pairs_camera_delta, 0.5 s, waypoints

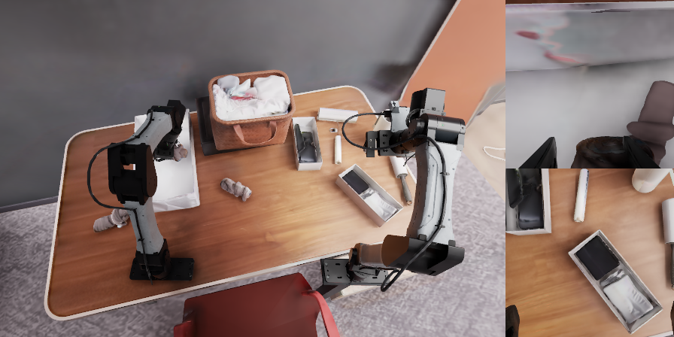R 366 -58 788, -1 6 100, 100 1 1, 98. L -346 -53 1033, -49 40 77, -10 -91 41, 43. Camera 956, -1 -51 -86

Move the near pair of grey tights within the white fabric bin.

L: position x=+12 y=+3 z=-7 rotation rx=+2.4 ry=+18.2 rz=+27.7 grip=-43
